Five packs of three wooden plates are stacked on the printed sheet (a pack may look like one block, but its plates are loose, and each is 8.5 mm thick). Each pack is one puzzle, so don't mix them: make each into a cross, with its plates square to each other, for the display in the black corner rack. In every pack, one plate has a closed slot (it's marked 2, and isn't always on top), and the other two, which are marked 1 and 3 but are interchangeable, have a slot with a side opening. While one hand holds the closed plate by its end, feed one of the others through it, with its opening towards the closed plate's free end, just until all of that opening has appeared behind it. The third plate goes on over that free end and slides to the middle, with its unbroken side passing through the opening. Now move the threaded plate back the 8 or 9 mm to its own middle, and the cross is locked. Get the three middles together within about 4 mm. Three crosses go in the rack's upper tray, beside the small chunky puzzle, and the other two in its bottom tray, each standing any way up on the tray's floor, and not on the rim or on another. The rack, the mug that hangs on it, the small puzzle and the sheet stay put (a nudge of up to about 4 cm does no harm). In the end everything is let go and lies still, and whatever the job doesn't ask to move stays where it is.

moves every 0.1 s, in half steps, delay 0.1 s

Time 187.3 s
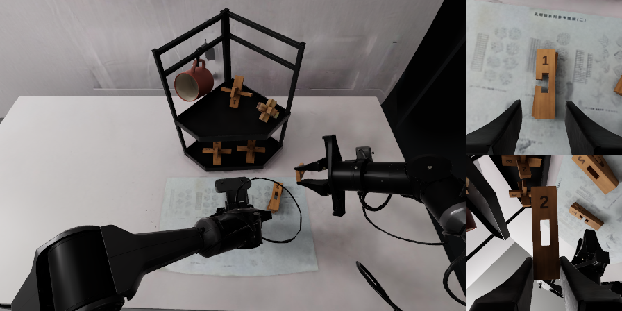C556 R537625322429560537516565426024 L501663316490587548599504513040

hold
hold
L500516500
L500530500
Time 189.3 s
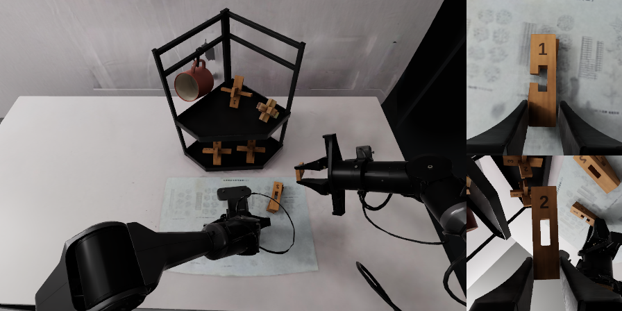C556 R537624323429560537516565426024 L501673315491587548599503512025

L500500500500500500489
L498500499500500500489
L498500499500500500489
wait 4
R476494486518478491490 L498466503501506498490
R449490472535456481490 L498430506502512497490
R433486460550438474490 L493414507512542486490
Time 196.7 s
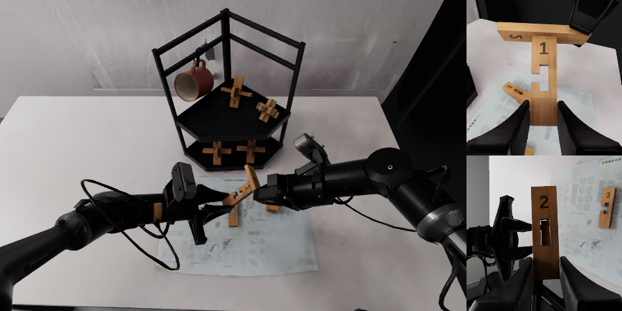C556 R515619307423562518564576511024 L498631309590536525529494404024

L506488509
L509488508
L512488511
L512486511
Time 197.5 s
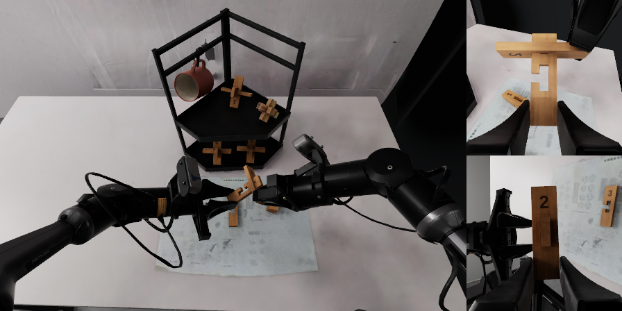C556 R514619306423562517563577511024 L501628310590536523527495404024

L513486509
L513486509
L513486509
L514484507
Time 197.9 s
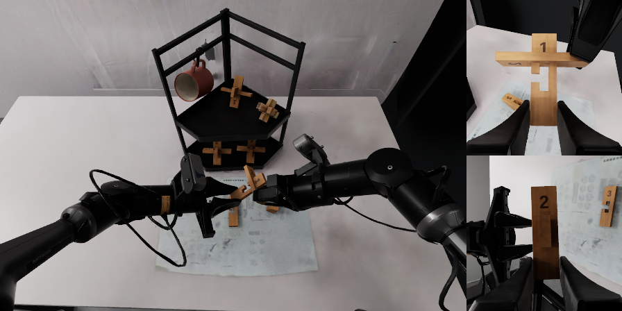C556 R514619306423562517564576511024 L503627311590536524527494404024

L514484507
L514484507
L514482507
L514484507
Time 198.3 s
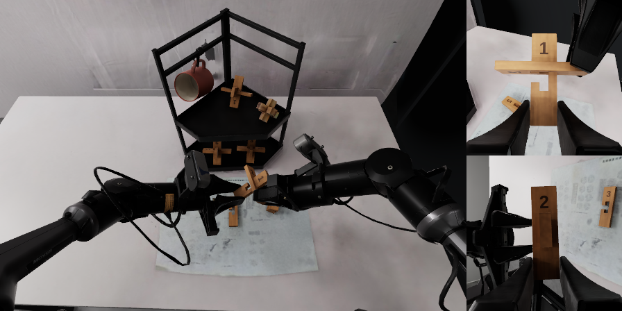C556 R515619307423562517564576511024 L505626312590536524528494404024

L515484510
L515484513
L515484513501502498490
L511490512
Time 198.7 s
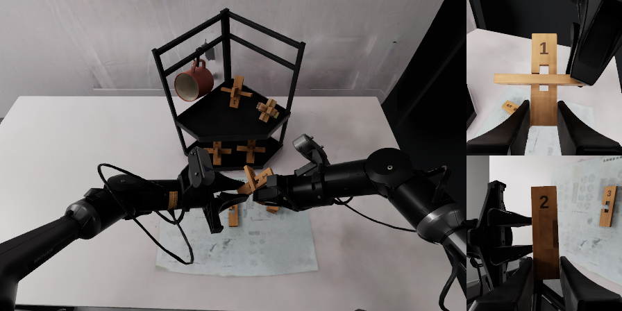C556 R514619306423562517564576511024 L507623312590536524527495404024

L505494511
L503496509
L502496508
L502498508
L502498508
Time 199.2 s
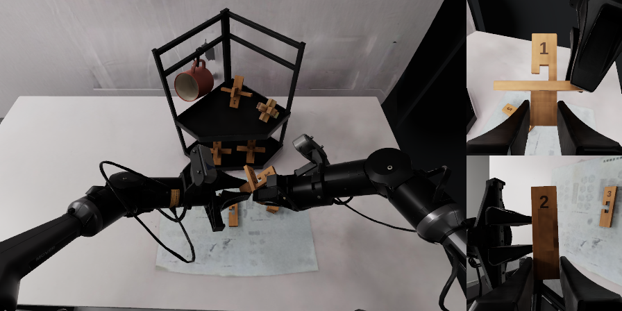C556 R514619306423562517564576511024 L507623313591536523526496404024

L502498508
L500500507
L499500504
L498502503
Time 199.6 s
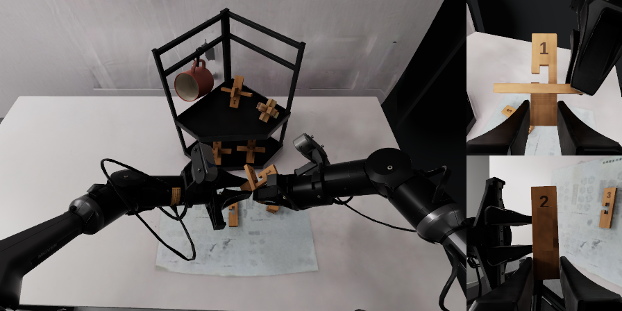C556 R514619307423562518564576511024 L508623313591535523526495404024

L498502503
hold
L496504502
L493506500
L494506498
L496506499
L496506499
L496506499
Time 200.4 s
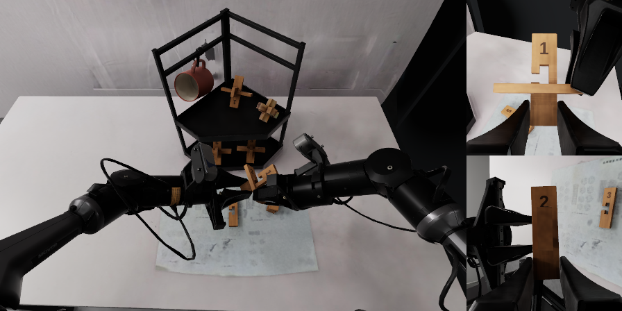C556 R514619307423562518564576511024 L508622313591535522526495404024

L496506499
L496506499
L496506499
L496506499
L498504499
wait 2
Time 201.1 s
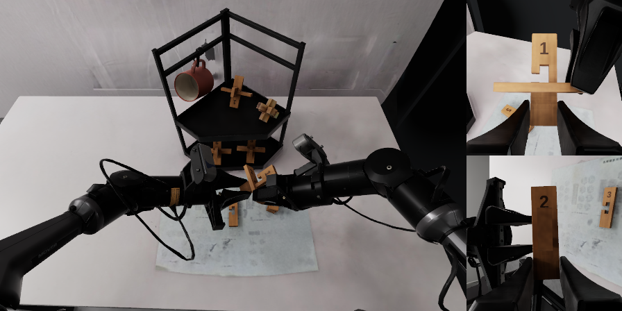C556 R514619307423562517564576511024 L507623313591535523526494404024

hold
L498502499
L497504501
L498502499
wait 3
L497502501
L497504501
L497504501
hold
hold
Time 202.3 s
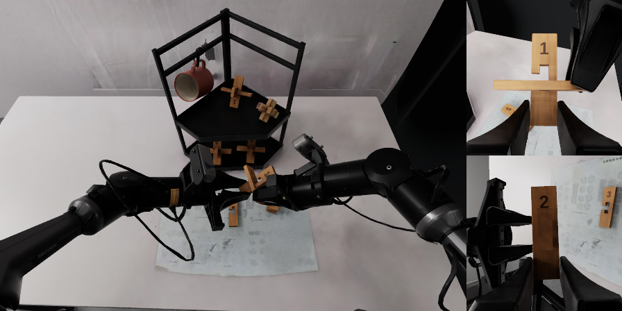C556 R514619307423562517564576511024 L507623313591535523526494404024

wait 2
L502496501
L506494502
L506494502
L505494503
L504494505
L502494504
L504494505
L505494503
L502494504
L502496504
L503494502
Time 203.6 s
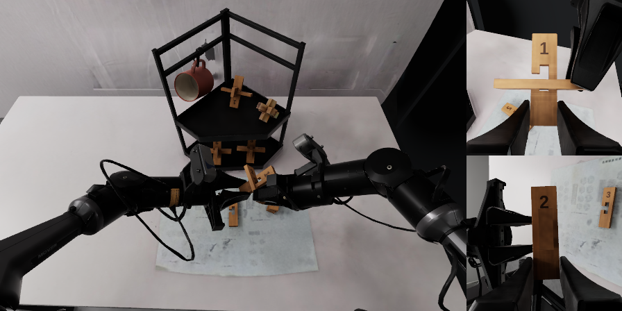C556 R514619307423562517564576511024 L507623313591536523526495404024

L502496501
L501496503
hold
hold
hold
hold
L503498499
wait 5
L502498501
hold
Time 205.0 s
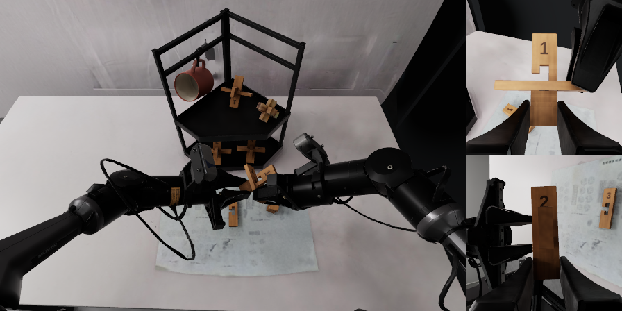C556 R515619307423562518564576511024 L507623314591536523526495404024

hold
hold
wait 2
L500500500500500500517
L500500500499500502517
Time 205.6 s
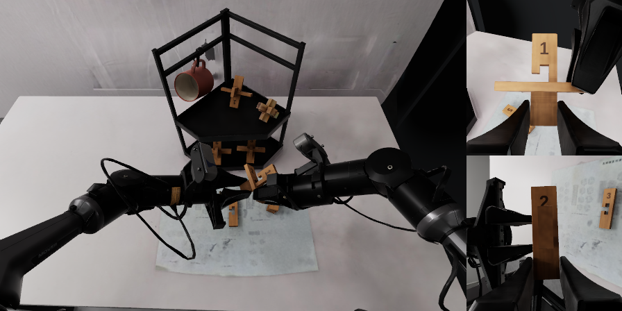C556 R514619307423562518564576511024 L508623314591535523526495404029

L501500498499500502511
hold
L499504497
L499504497
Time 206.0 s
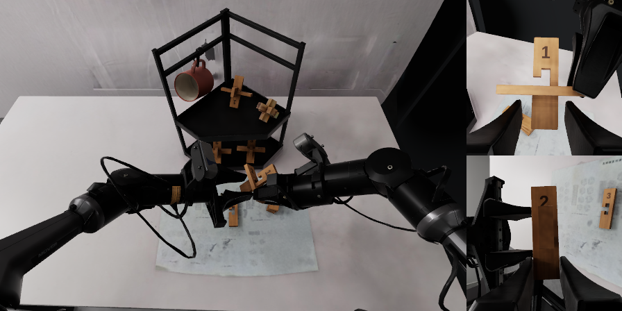C556 R514619307423562518564576511024 L508622314591535523527494404040

L499504497
hold
L492498497
L483496496
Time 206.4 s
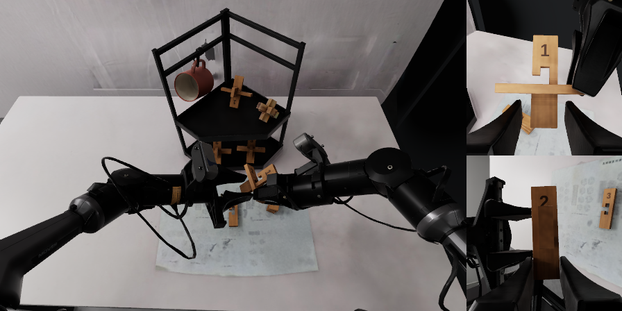C556 R514619307423562518564576511024 L508622314590536523527494404040

L463502508500490500500
L444508522499482502500
R543530530513516478490 L464520565492456504500
R587560558527532458490 L493526608485434507500
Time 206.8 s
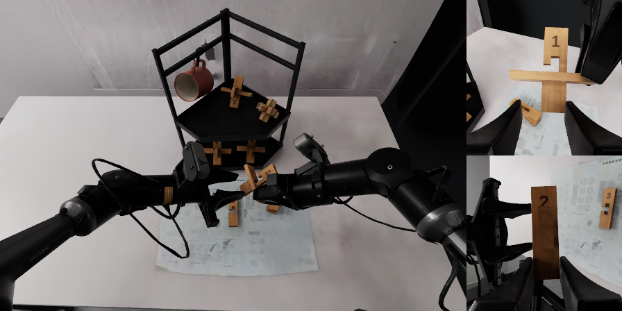C556 R515619307424562518564576511024 L503623316588537528533495406040

R625566582542542444490 L508542618476418510500
R648558596552546439490 L511554614469412510500
R652526593561542440490 L504572576461412514500
R652500589568538440490 L499584543456414518500
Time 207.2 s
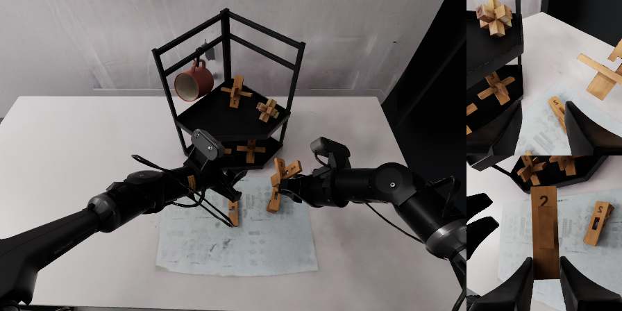C556 R536630319455575549588546511024 L505631335562550560573488433040

R638468579576528443490 L491598496450416523500
R625444572579518446490 L485608463447420527500
R595418556584506449490 L477612418446426533500
R570402544586496450490 L472614390447432538500
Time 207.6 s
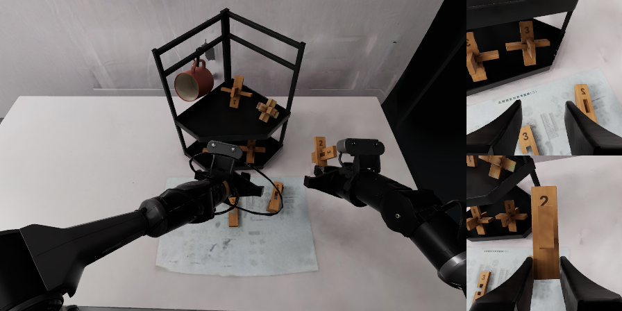C556 R554627329481560577598516512024 L504645332529571564595488470040

R528394519585482455490 L472610400459448535500
R497390501585470455490 L476608420469464527500
R459402471579456457490 L482572456483480515500
R428414450573444461490 L488536482493490507500
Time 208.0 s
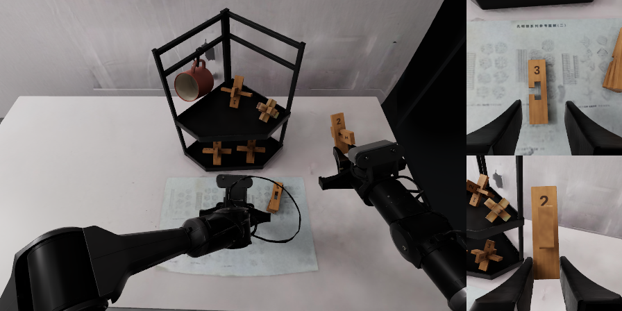C556 R560612333483525595596482521024 L502662317500586551600502497040

R398442419561432465490 L492514494
R383464399553426466490 L492508497
R378496378538422470490 L491508499
R381520366529420472490 L491508499
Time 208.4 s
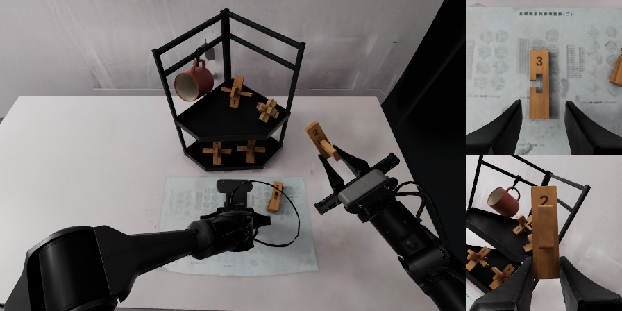C556 R543604319447499585573449545024 L501664315498587549600503500040

R421520404517446483490 L493506500
R457510446507470493490 L496506499
R487500481503490499490 L496504499
R496498492
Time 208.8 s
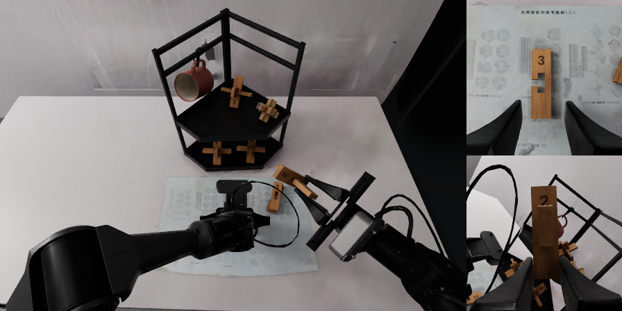C556 R533606308429499570557439556024 L501665315497587549600504500040

R497498493
R496498495
R498498496
hold
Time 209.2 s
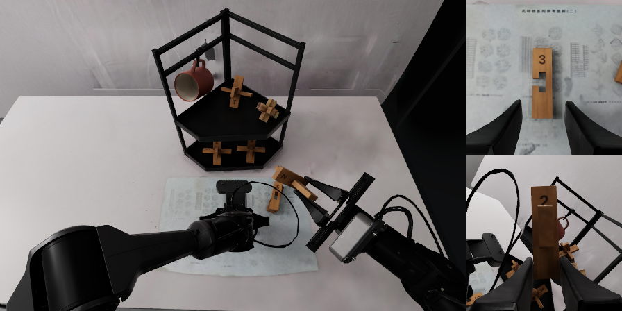C556 R533606307428498570556439556024 L501665315497587549600504500040

hold
hold
hold
L500516500
L499528502
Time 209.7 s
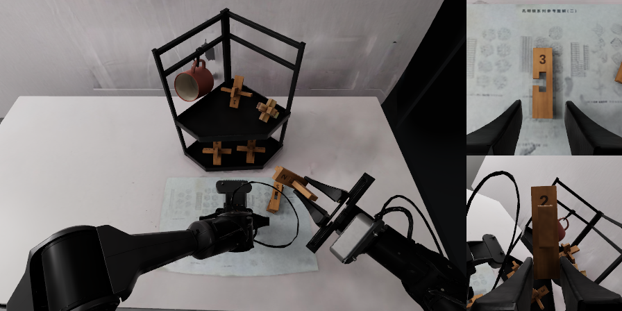C556 R533606307428498569557440556024 L500666315496587549600504500040

L502532501501498498500
L505530503
L508524503
L506522502
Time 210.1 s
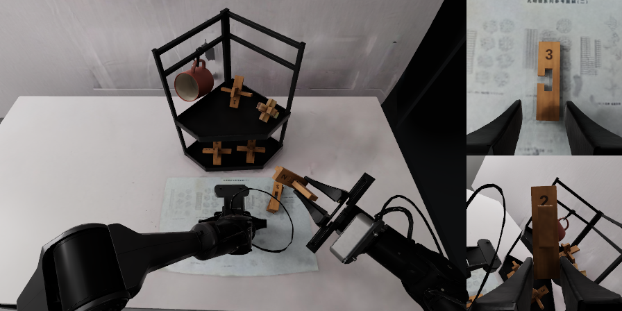C556 R533606307428498569557440556024 L499671315495587549600505503040

L506520502
L503516502
L506516502
L506516502
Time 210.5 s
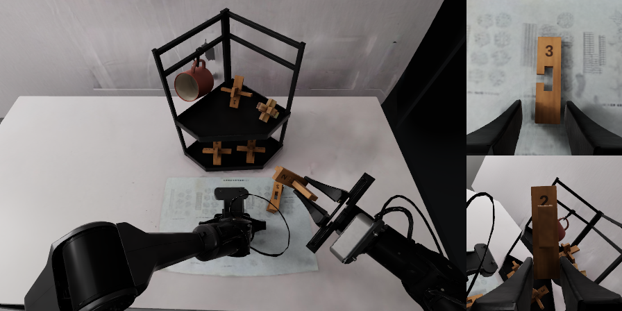C556 R533606307428498569557440556024 L499674315495587549600504503040

L506512502
L506508502
L506504502
L506502502
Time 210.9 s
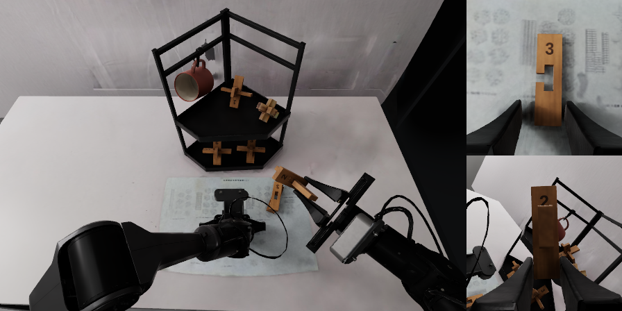C556 R533606307428498569557440556024 L499675315495587549600504503040

L506500502
L506500502
L504502501
L504500501
hold
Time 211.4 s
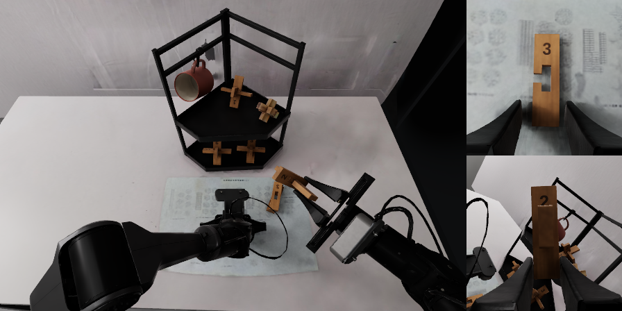C556 R533606307428498569557440556024 L500675315496587549600504502040

hold
hold
L500500500500500500473
L500500500500500500473
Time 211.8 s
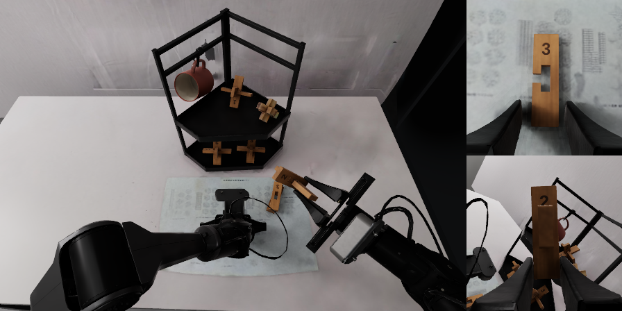C556 R533606307428498569557440556024 L500675315496587549600504502028

L500500500500500500485
L500500500500500500489
L500500500500500500489
L500500500500500500489
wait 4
L498466499
L498430499497500498490
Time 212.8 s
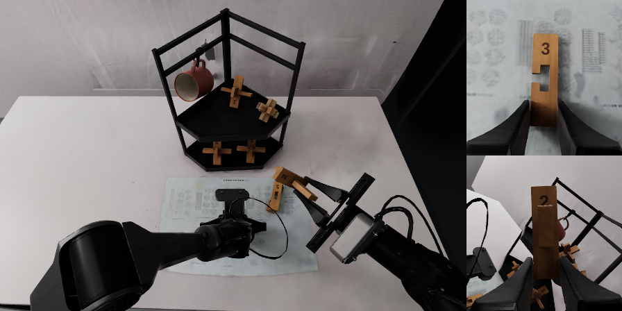C556 R533606307428498569557440556024 L500675315496587549600504502025

L489382485491506484490
L482348473485512470490
L473332462486520456490
L465332452488526450490
